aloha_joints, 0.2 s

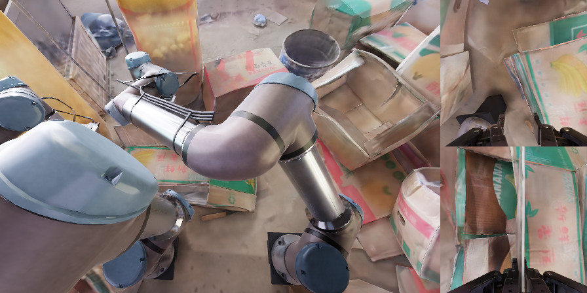R joints -37 -135 -65 -83 103 -35, 479 276 250, -31 -3 -95, -95 5 31, 5. L joints -36 -86 -116 -95 95 161, 267 432 353, -34 -32 -88, 91 -33 -23, 40. Camera 82 0 945, 42 3 -91, 3 -100 -1
[-0.631, -1.504, -2.024, -1.651, 1.659, 2.802, 0.46, -0.640, -2.357, -1.132, -1.452, 1.799, -0.604, 0.06]

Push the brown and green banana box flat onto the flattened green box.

[-0.630, -1.506, -2.019, -1.654, 1.659, 2.803, 0.46, -0.634, -2.392, -1.118, -1.422, 1.801, -0.598, 0.00]
